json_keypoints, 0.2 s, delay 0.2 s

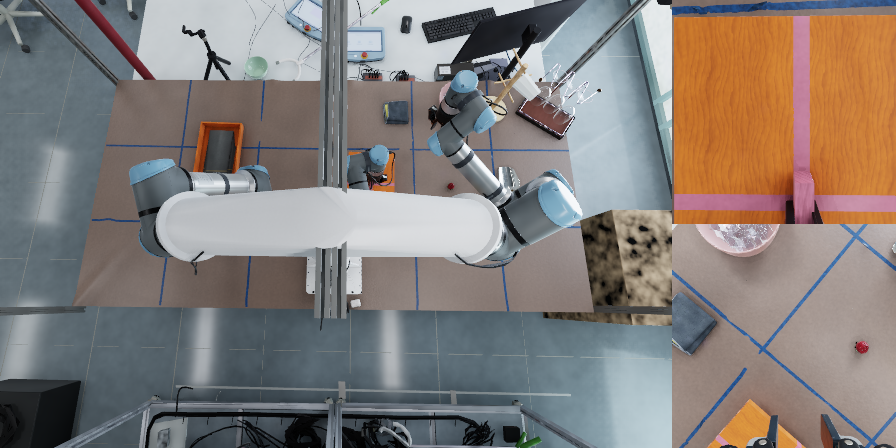R 513 -421 342, 0 1 -100, -77 -64 0, 39. L 376 -174 92, 0 0 -100, -4 -100 0, 15. Camera -175 -30 1576, 23 1 -97, 1 -100 -1
{"right": {"points": [513.5, -421.9, 461.7, 536.1, -402.0, 341.8, 490.3, -439.7, 341.6]}, "left": {"points": [376.3, -174.4, 212.1, 375.6, -191.5, 92.1, 376.8, -156.5, 92.2]}}

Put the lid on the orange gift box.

{"right": {"points": [513.4, -421.9, 461.7, 536.4, -401.8, 341.8, 490.2, -439.8, 341.5]}, "left": {"points": [394.3, -76.4, 295.8, 394.0, -85.9, 175.7, 394.7, -65.8, 175.8]}}
